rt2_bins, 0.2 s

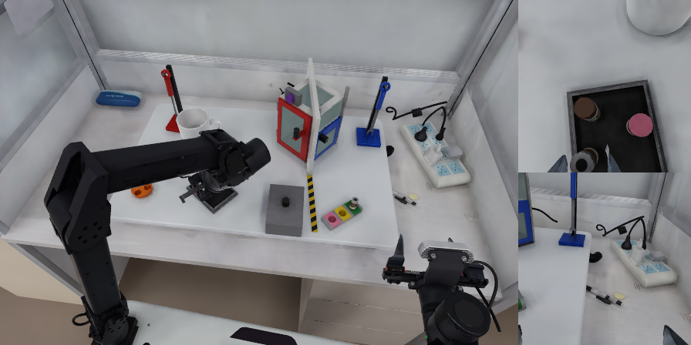R 243 -293 102, 100 2 -9, 3 -99 10, 88. L 337 191 68, 38 49 -78, 76 -65 -4, 25. Camera -110 -37 710, 61 13 -78, 18 -98 -2

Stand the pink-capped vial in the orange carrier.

0 128 128 128 128 128 128 0 132 123 128 137 118 130 186
